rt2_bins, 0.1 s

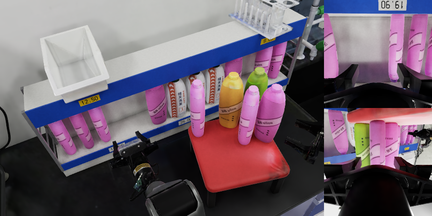R 233 -152 235, 86 51 -2, -51 86 0, 71. L 487 315 194, 100 3 -4, -3 100 0, 71. Camera -99 369 905, 67 -22 -71, -41 -91 -10

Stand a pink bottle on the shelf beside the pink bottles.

0 128 128 128 128 128 128 42 121 119 131 128 127 123 41
